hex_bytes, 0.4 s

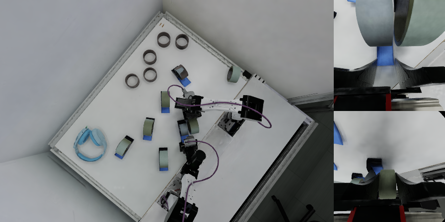R 151 1115 37, -2 99 -14, 98 5 21, 48. L 128 1159 -98, -15 58 80, 98 -1 19, 54. Camera 1184, 1 100 7, 100 -1 0

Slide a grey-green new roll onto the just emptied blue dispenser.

8037FF7FB8028047F5AB2800800800800800800AC1
